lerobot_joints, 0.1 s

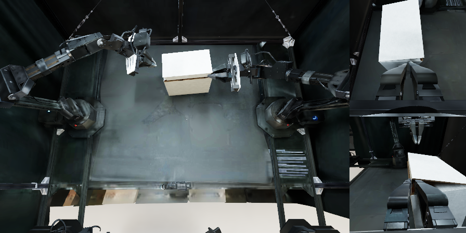R joints -42 -20 61 124 56 -141, 108 -115 243, -4 100 -2, 100 4 2, 3. L joints 32 -22 23 -28 50 41, 134 111 280, 3 -72 -69, -100 -2 -1, 0. Camera -315 26 1022, 30 0 -95, 0 -100 0
{"right_j1.pos": -42.4, "right_j2.pos": -20.4, "right_j3.pos": 60.6, "right_j4.pos": 123.6, "right_j5.pos": 55.9, "right_j6.pos": -141.3, "right_grip.pos": 4, "left_j1.pos": 32.3, "left_j2.pos": -21.6, "left_j3.pos": 23.0, "left_j4.pos": -28.3, "left_j5.pos": 49.6, "left_j6.pos": 40.8, "left_grip.pos": 0}

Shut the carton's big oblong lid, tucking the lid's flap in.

{"right_j1.pos": -42.3, "right_j2.pos": -17.9, "right_j3.pos": 62.3, "right_j4.pos": 125.5, "right_j5.pos": 58.6, "right_j6.pos": -148.6, "right_grip.pos": 0, "left_j1.pos": 30.8, "left_j2.pos": -18.9, "left_j3.pos": 19.8, "left_j4.pos": -26.5, "left_j5.pos": 49.3, "left_j6.pos": 38.8, "left_grip.pos": 0}
